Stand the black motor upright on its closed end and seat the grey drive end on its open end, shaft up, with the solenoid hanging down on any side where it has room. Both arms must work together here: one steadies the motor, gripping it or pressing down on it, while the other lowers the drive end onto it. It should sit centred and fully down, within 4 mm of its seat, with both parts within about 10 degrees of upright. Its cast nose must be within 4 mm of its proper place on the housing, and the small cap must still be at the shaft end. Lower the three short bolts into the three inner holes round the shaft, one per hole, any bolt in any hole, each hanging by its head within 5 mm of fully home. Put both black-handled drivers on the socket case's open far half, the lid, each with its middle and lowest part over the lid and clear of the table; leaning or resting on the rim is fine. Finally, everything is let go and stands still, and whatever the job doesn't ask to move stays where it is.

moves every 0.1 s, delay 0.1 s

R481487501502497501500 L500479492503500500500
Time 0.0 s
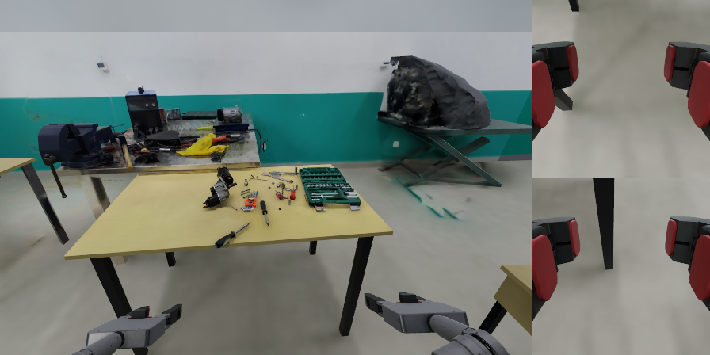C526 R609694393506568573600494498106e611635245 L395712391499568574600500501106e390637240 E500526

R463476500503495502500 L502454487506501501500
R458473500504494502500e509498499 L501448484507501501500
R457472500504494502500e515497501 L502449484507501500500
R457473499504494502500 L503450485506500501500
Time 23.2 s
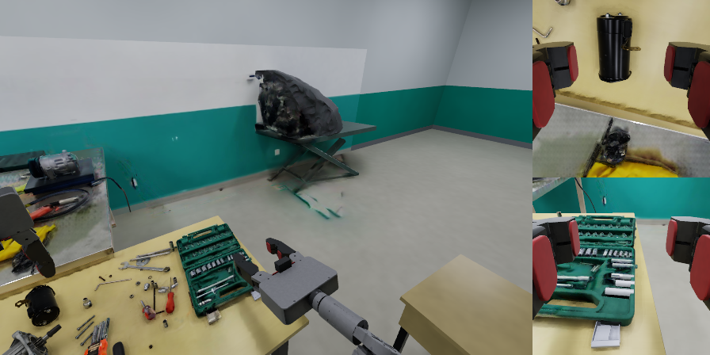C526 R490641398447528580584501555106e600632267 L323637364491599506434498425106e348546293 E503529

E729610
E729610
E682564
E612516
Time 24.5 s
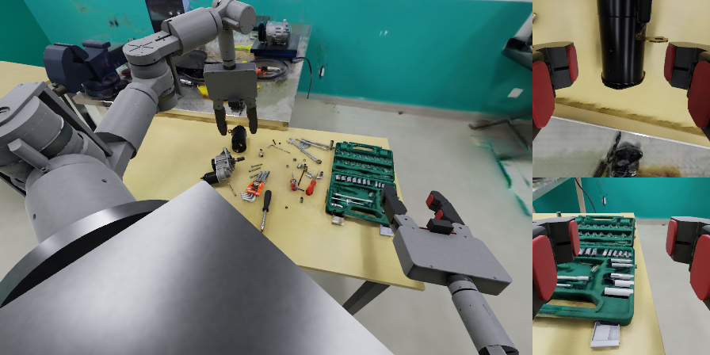C548 R604639353521528594598501478106e587630183 L465657457498599514400498497106e431553383 E546548

L499506501
hold
hold
hold
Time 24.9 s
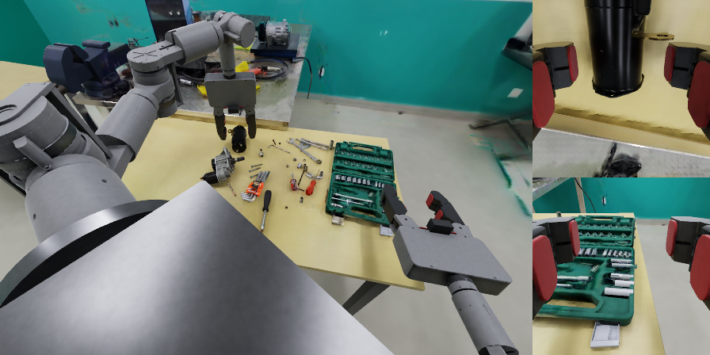C548 R604639353521528594598501478106e587630183 L464662458498599515400498497106e431557383 E546548

hold
L501502501500501500493
L501505501500501500493
L501505501500501500505
L501504502500501500495
L501504502500501500493
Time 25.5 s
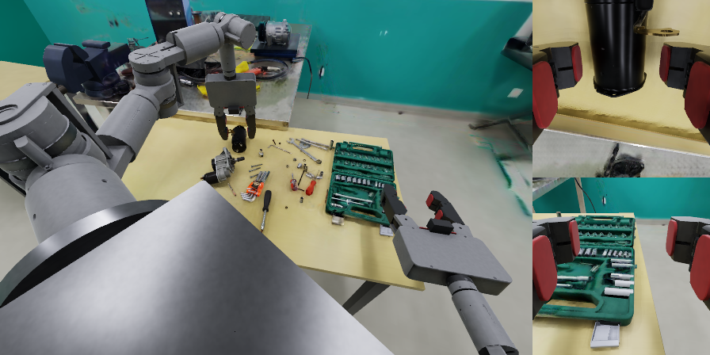C548 R604639353521528594598501478106e587630183 L465663459498599515400498499092e432557383 E546548

L501504501500501500507
L501503501
L500503501500501500493
L501504501
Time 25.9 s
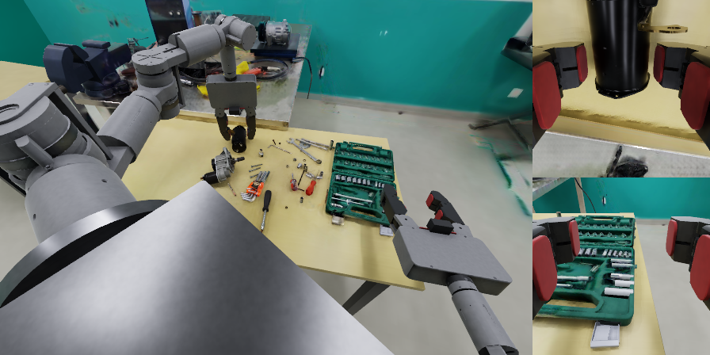C548 R604639353521528594598501478106e587630183 L465665460498599515400498500081e433558383 E546548

L501503501500501500511
L501503501
L501503501
L501503501500500500496
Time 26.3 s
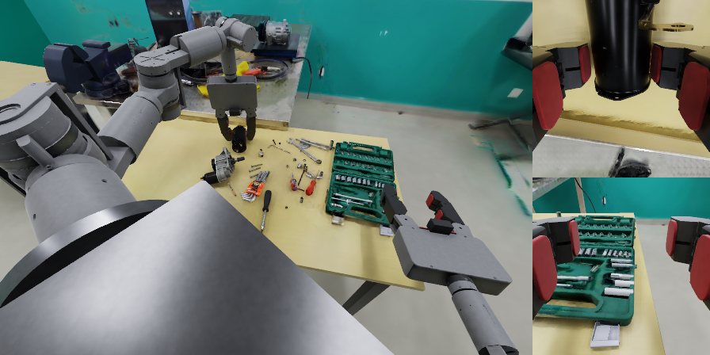C548 R604639353521528594598501478106e587630183 L466666460499599515400499501083e434559382 E546548

L500503501
L500503501499501500506
L501503501
L503503499e501501500
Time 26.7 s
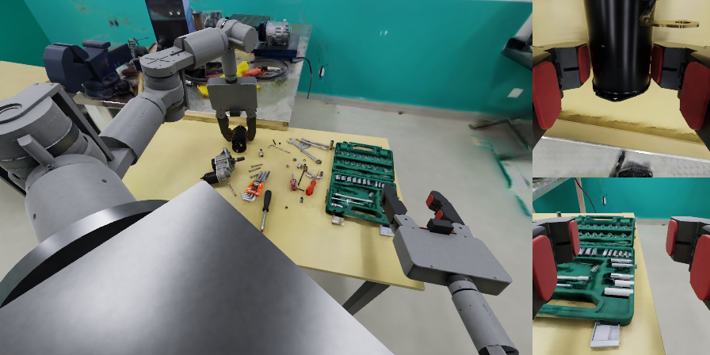C548 R604639353521528594598501478106e587630183 L466668461499599515400499502076e437560382 E546548

L501501500500501500460e496500501
L500500500500500500460
L500500500500500500460
L500500500500500500471
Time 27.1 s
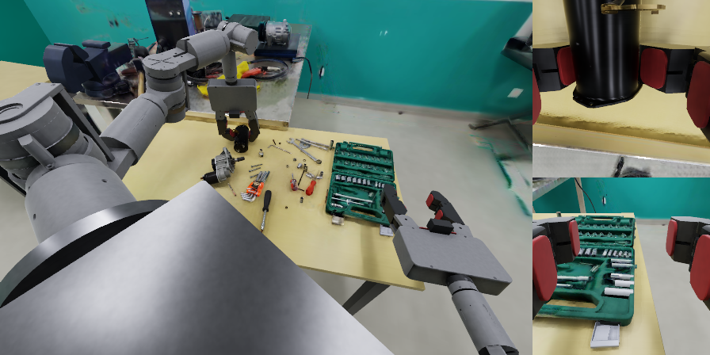C548 R604639353521528594598501478106e587630183 L465669460498599514400497503039e438560382 E546548

L500500500500500500474
L500499500500500500474
L500499500500500500474
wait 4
L500491498
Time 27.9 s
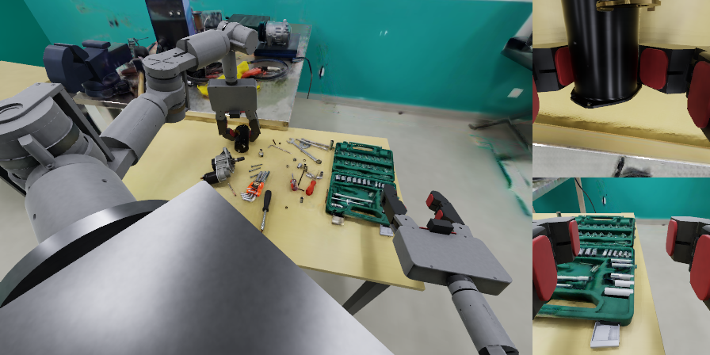C548 R604639353521528594598501478106e587630183 L465669460498599514400497503037e438560382 E546548

L500482496
L500479495
L500478495
L500478493
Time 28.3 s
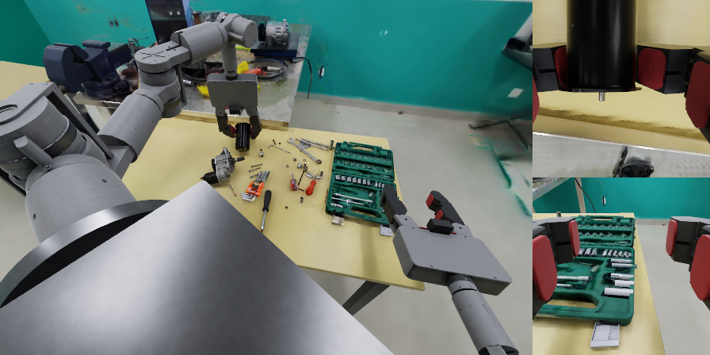C548 R604639353521528594598501478106e587630183 L466664458498599514400498503039e435557382 E546548

L499477492
L500476491498500500490
L500476490e505488499
L500474490
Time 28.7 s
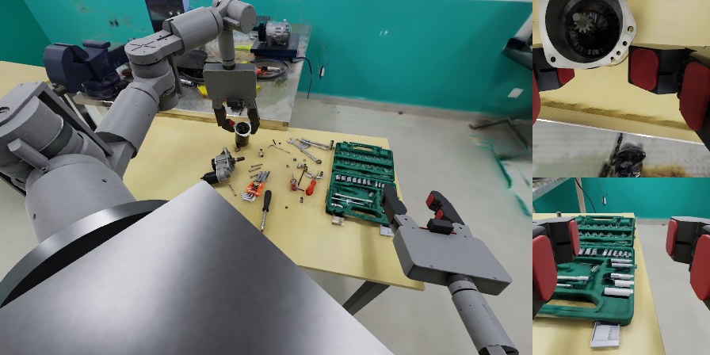C548 R604639353521528594598501478106e587630183 L465653455498599513400497503042e432552382 E546548

L500472492499500500469
L500471494499500500469e503485498
L500470495500500500469
L501482497
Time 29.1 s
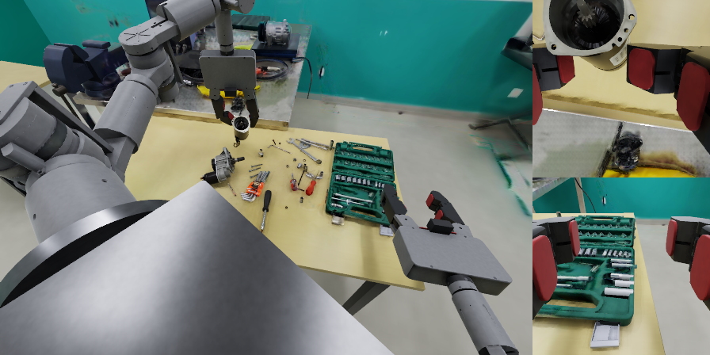C548 R604639353521528594598501478106e587630183 L465641451498599511400497503043e432547382 E546548

L500495499
hold
hold
hold
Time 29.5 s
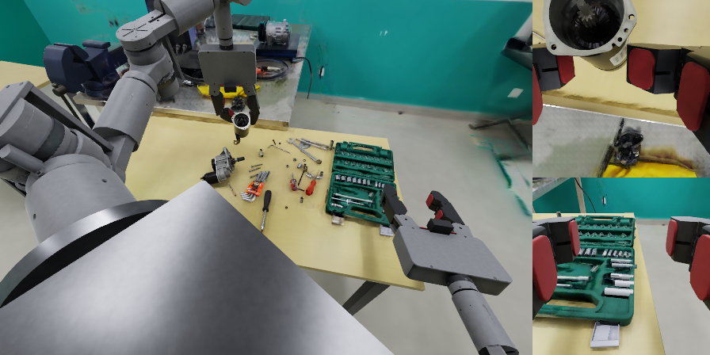C548 R604639353521528594598501478106e587630183 L465638451498599511400498503043e432545382 E546548

hold
L497500501500495500490
L495501501500490500490
L494502501500489500490
L493502500500489500490
L493502501500489500490
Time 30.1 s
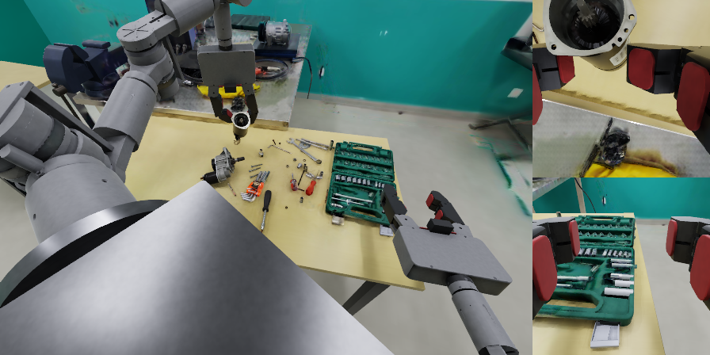C548 R604639353521528594598501478106e587630183 L463639451497599511401498490043e432545382 E546548

L493502501500490500490
L493501501500490500490
L494501501500489500490
L494502500500489500490
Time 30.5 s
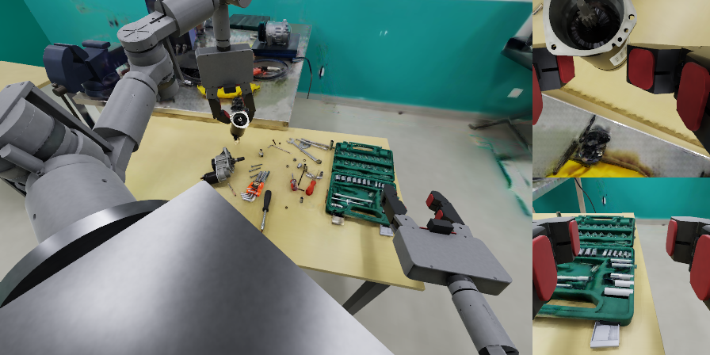C548 R604639353521528594598501478106e587630183 L460639451495599510403498474043e432545382 E546548

L494502500500490500490
L493502500500489500490
L493503500500489500490
L494503500500490500490
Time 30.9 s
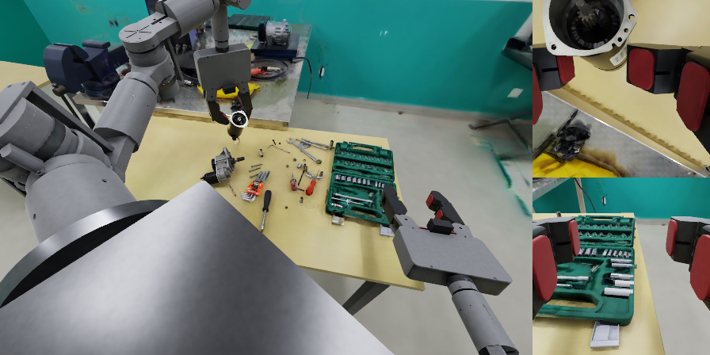C548 R604639353521528594598501478106e587630183 L458640451493599509409498458043e433546382 E546548

L493503500500489500490
L493503499500489500490
L493503499500489500490
L493503499500489500490
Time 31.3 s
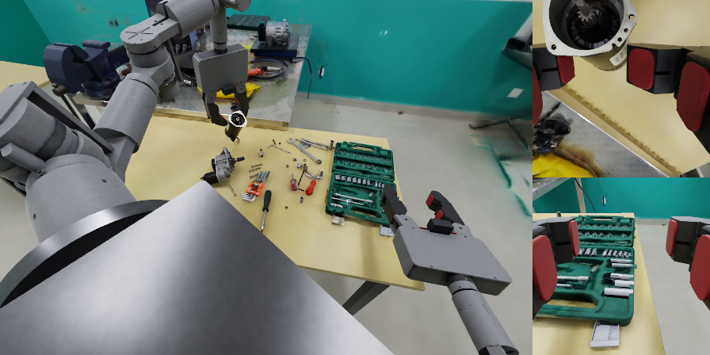C548 R604639353521528594598501478106e587630183 L455642451492599508417498444043e433546382 E546548

L493503499500490500490
L493504498500490500490
L492504498500489500490
L492504498500489500490
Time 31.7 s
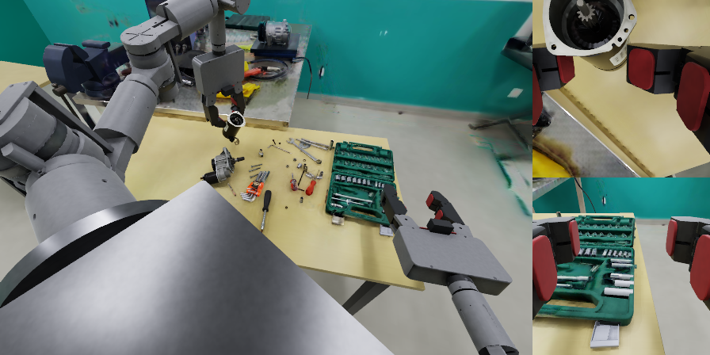C548 R604639353521528594598501478106e587630183 L453643450491599507427498432043e433547382 E546548

L493505498500489500490
L492505497500489500490
L492505497500490500490
L495503499500494500490e502501500
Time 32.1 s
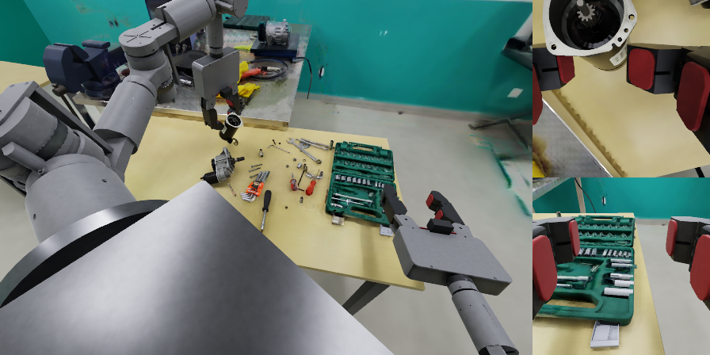C548 R604639353521528594598501478106e587630183 L449645449490599506439498420043e431548382 E546548

L496502499500495500490e503501500
L495503498500493500490
L495503498500493501490
L495503498500494501490
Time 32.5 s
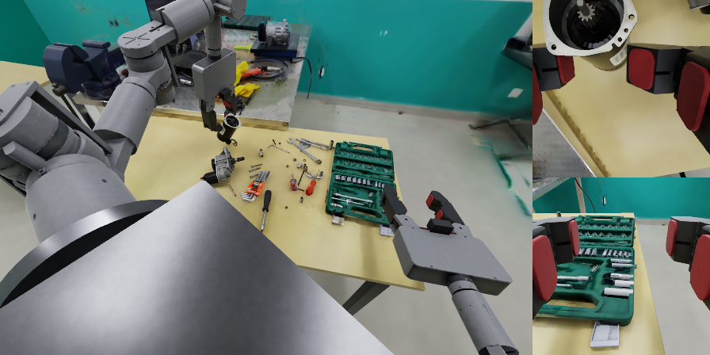C548 R604639353521528594598501478106e587630183 L448646449489599505446498416043e430549382 E546548

L495503498500494500490
L496502498500494500490
L497502499500495500490
L497502499500496500490
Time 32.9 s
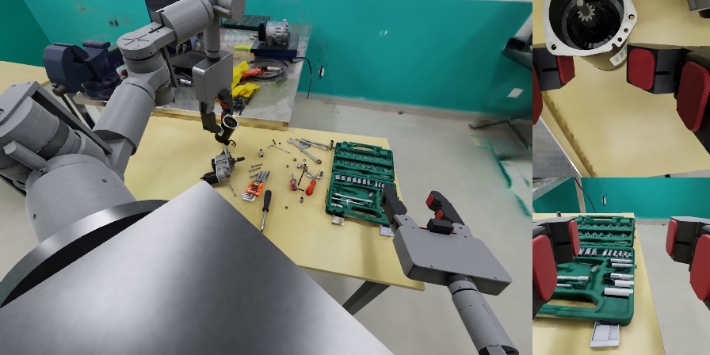C548 R604639353521528594598501478106e587630183 L445648448488599504455498411043e430549382 E546548

L497502499500496500490
L497502498499496500490
L497502498499496500490
L497502499500496500490
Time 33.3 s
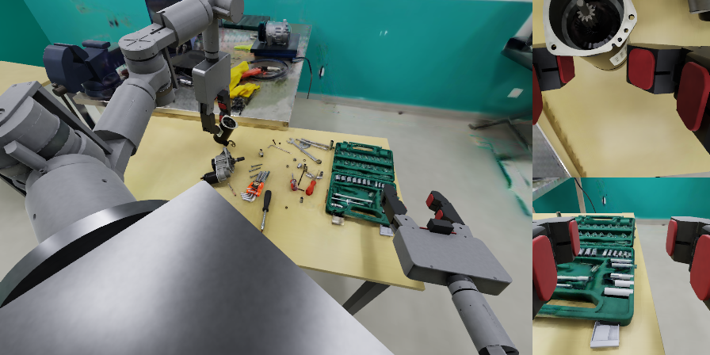C548 R604639353521528594598501478106e587630183 L444649447488599503461498408043e430550382 E546548

L498501499
L498501499500498500490
L497502499500496500490
L497502499500496500490
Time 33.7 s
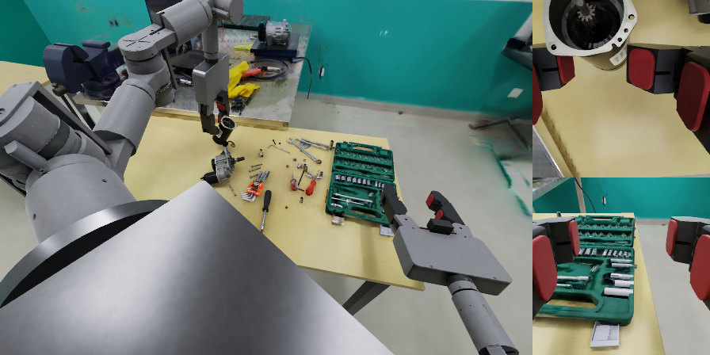C548 R604639353521528594598501478106e587630183 L444649447488599502465498406043e430550383 E546548

L497502499500496500490
L497502499500496500490
L498501499
hold
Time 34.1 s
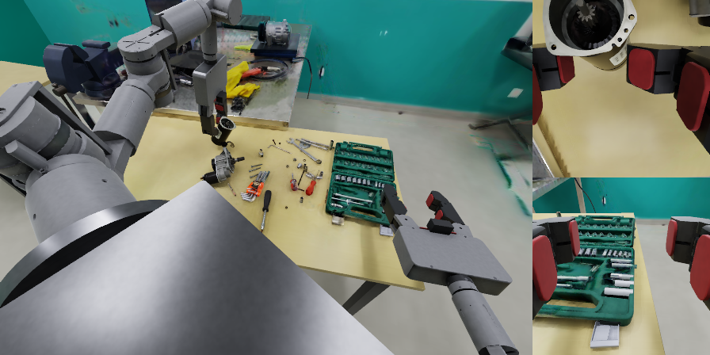C548 R604639353521528594598501478106e587630183 L442650446488599501470498405043e429551383 E546548

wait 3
L500501500
L500503500
L500504500
L500503500
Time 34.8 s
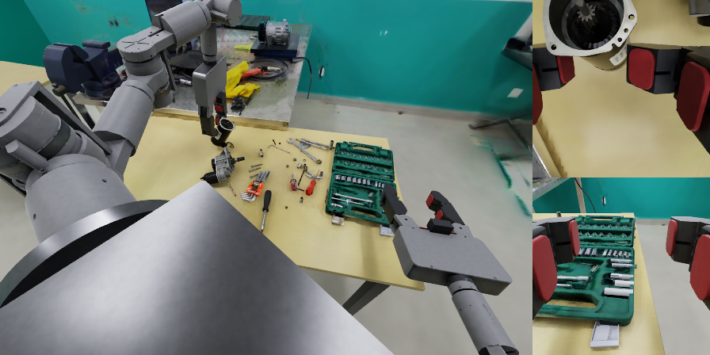C548 R604639353521528594598501478106e587630183 L442651446488599501471497404043e429551383 E546548

L500503500
L500503500
L500503500
L500504500
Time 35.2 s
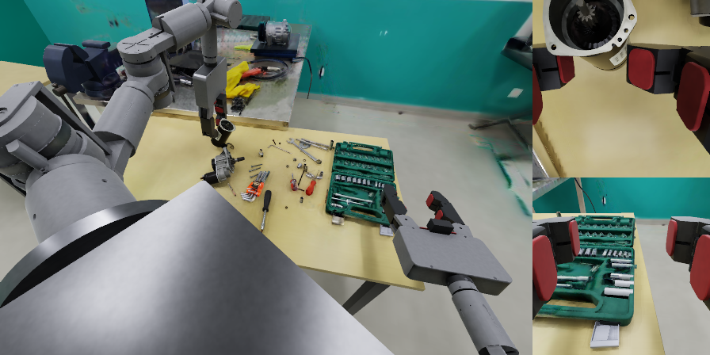C548 R604639353521528594598501478106e587630183 L442652446488599501471497404043e428552383 E546548

L500504500
L500502500
L500502500
L500503500
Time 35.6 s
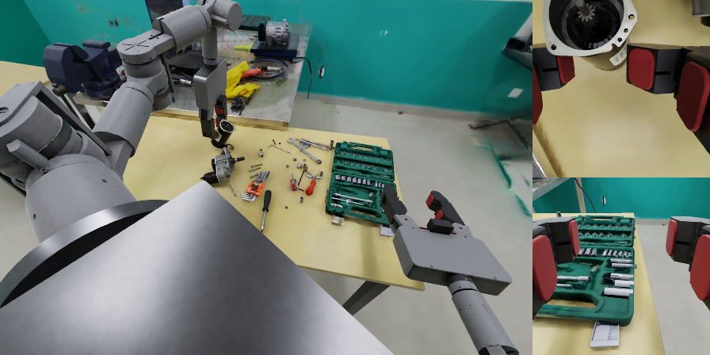C548 R604639353521528594598501478106e587630183 L442653446488599501471497404043e428552383 E546548

L500500500
L500500500500500500471
L500501500500500500472
L500500500500500500472
L498501500500499497490
L496502500499498493490
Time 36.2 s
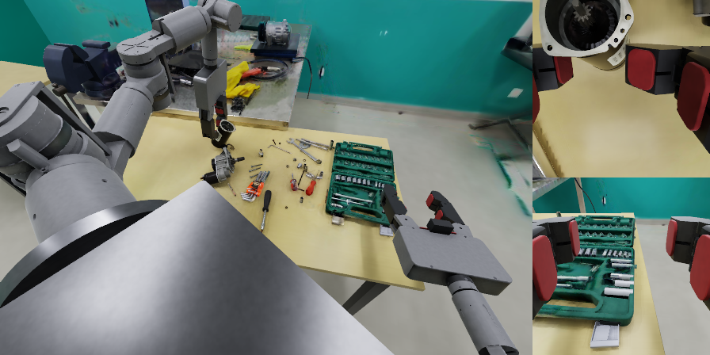C548 R604639353521528594598501478106e587630183 L442654446489599501471498404040e426553383 E546548

L494503500499497492490
L495503499500498492490
L494502499500498492490
L494502499499497492490
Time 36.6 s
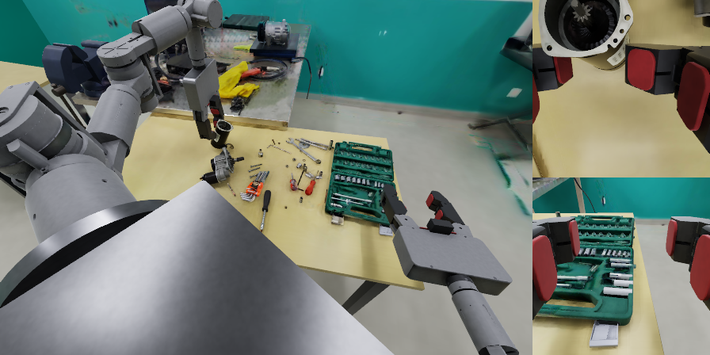C548 R604639353521528594598501478106e587630183 L439655446500600500474500403039e416554382 E546548

L495503500500497492490
L496503500500498492490
L497502500500499495490
L497502499500499496490
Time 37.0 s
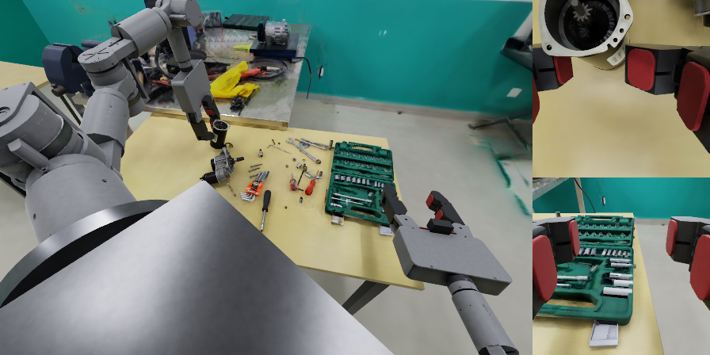C548 R604639353521528594598501478106e587630183 L437656446511599500478503403039e406556380 E546548

L497502499500498495490
L498502499500498495490
L497502499500499495490
L497502499500499495490
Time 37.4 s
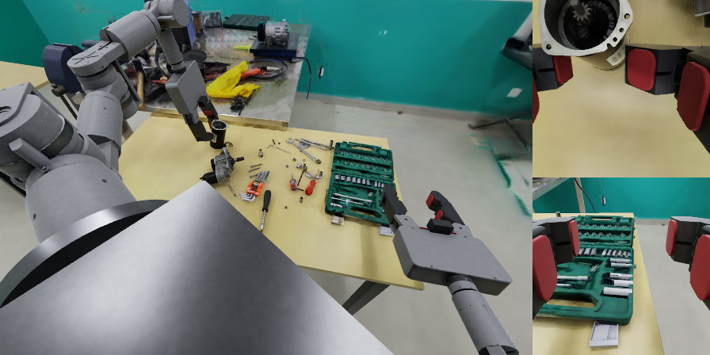C548 R604639353521528594598501478106e587630183 L436657446518598501480504402039e401557379 E546548

L497503499500498495490
L498502500500499497490
L498501500500499497490
L498502499500499495490
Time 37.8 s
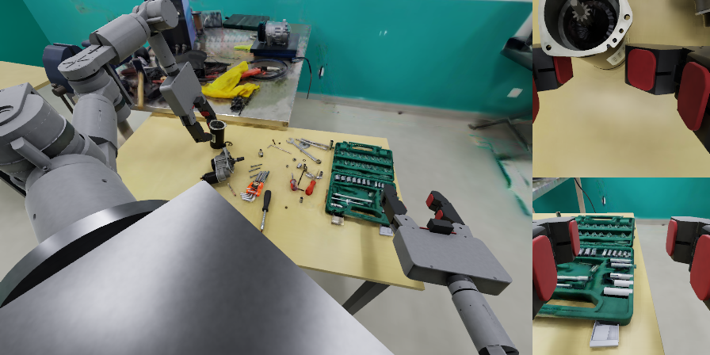C548 R604639353521528594598501478106e587630183 L436658446524597501483506402038e396558377 E546548

L498503499500499494490
L499502499500499497490
L498502499500499497490
L497502499500499495490
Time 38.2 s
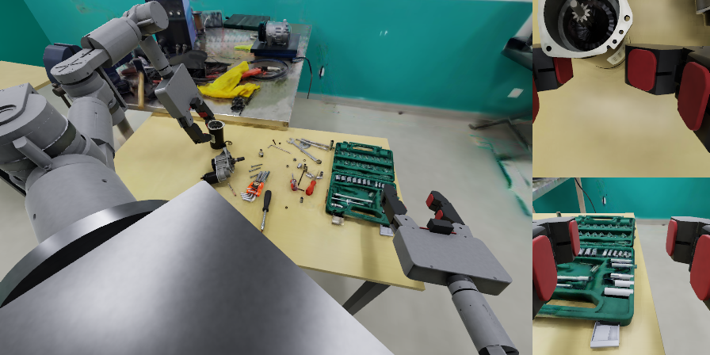C548 R604639353521528594598501478106e587630183 L435658445530595502484507401037e393560375 E546548

L497503499500499495490
L498502499
hold
hold
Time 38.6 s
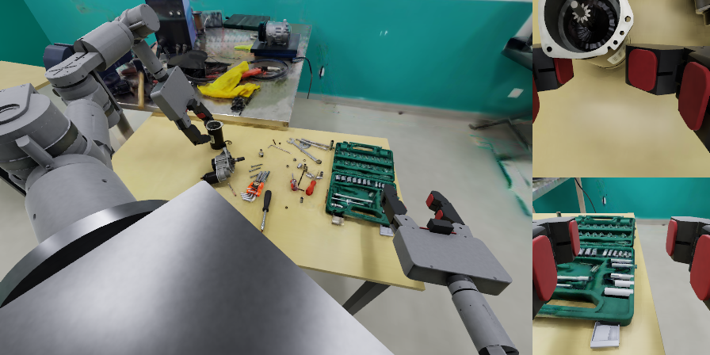C548 R604639353521528594598501478106e587630183 L434659445535594503486508401037e390560374 E546548

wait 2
L500500503500499500514
L499499506
L499499507500499501528
L499499507500499502522
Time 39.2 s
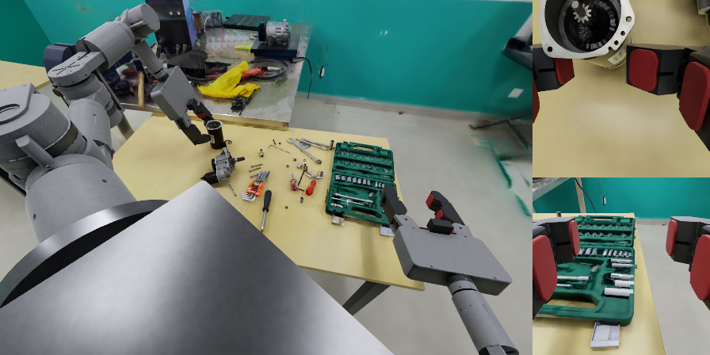C548 R604639353521528594598501478106e587630183 L434659446535594503486508401036e392560375 E546548

L499499507500500502533
L500500500500500500538 B500500500
L500500500500500500505
L497501503
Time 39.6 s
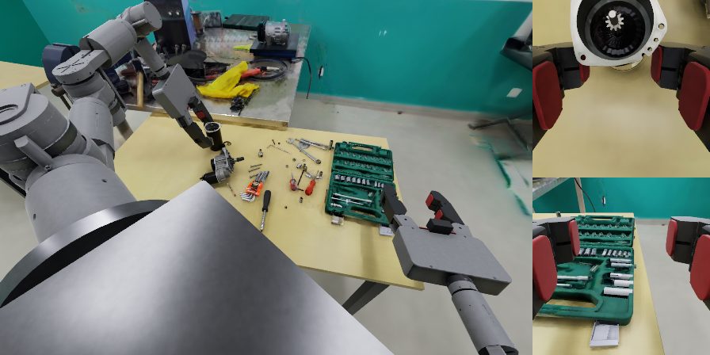C548 R604639353521528594598501478106e587630183 L434658448534594504488508401082e394560376 E546548

L498500501
L500500500
hold
L500500500500500500506
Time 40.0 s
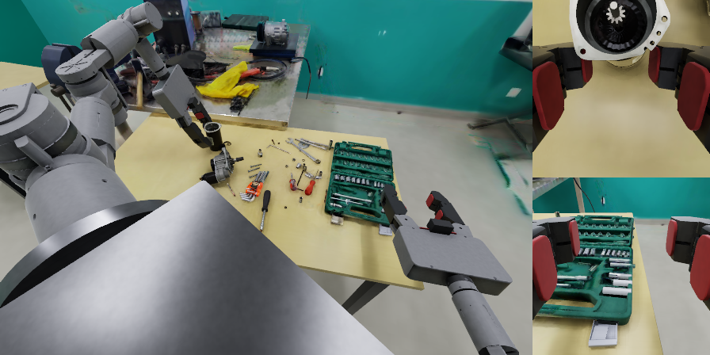C548 R604639353521528594598501478106e587630183 L433659448533594503489507401079e395560376 E546548

hold
hold
L500500500500500500506
hold
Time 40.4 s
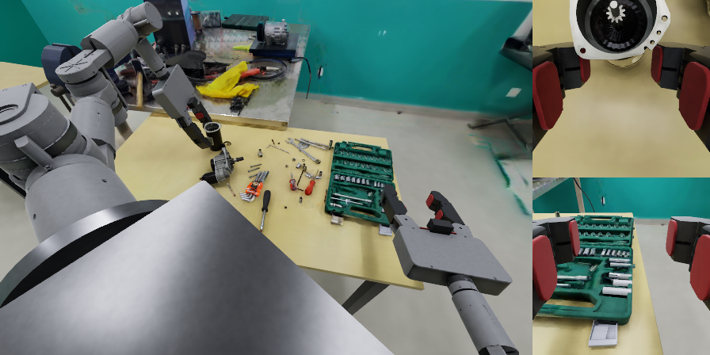C548 R604639353521528594598501478106e587630183 L433659448533594503489507401082e395560376 E546548

hold
hold
L500500500500500500507
hold
